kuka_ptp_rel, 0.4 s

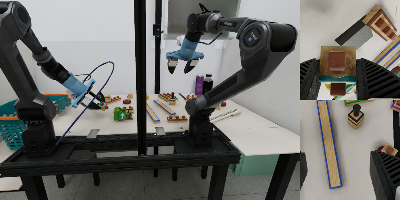R joints 15 41 -49 -8 61 12, 215 -259 236, 66 5 -75, 8 -100 0, 58. L joints -1 73 -24 -61 50 -12, 207 130 75, 22 -65 -72, 76 -36 55, 31. Camera -494 -54 318, 95 -8 -31, -9 -100 0

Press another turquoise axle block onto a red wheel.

R: GRIP(59.7)
L: PTP_REL {A1 -4.43, A2 3.59, A3 -5.52, A4 1.62, A5 -3.04, A6 10.29}
L: GRIP(0.0)
